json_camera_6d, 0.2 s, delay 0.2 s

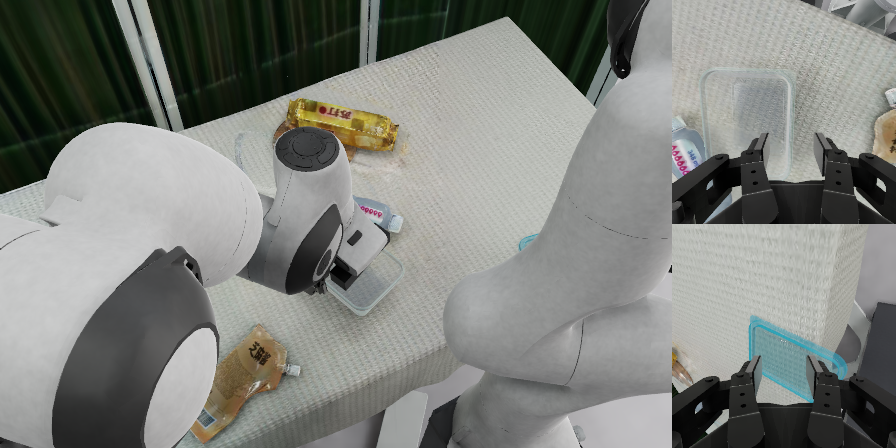R 463 30 1073, -57 25 78, 39 92 -2, 40. L -8 74 998, 7 48 88, -65 69 -33, 40. Camera 981, 0 -55 -83
{"right": {"position": [0.463, 0.030, 1.073], "rotation": [0.728, -0.291, 0.620, 0.386, 0.922, -0.021], "gripper": 0.040}, "left": {"position": [-0.008, 0.074, 0.998], "rotation": [0.759, 0.545, -0.356, -0.648, 0.689, -0.326], "gripper": 0.040}}

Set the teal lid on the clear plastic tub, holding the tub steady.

{"right": {"position": [0.503, 0.086, 1.051], "rotation": [0.413, -0.720, 0.558, 0.530, 0.688, 0.495], "gripper": 0.040}, "left": {"position": [-0.009, 0.068, 1.001], "rotation": [0.717, 0.580, -0.386, -0.694, 0.646, -0.317], "gripper": 0.040}}
